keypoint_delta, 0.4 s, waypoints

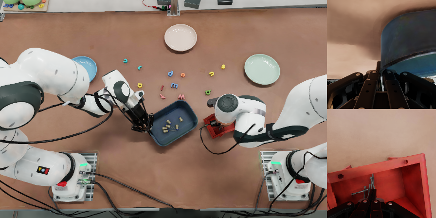R 287 994 259, 22 98 5, 96 -22 16, 2. L -85 975 212, 46 66 -59, 85 -14 50, 5. Camera 1034, -2 94 33, 100 2 0

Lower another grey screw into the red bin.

R487510507501499502492502501 L500500500496501498504500503
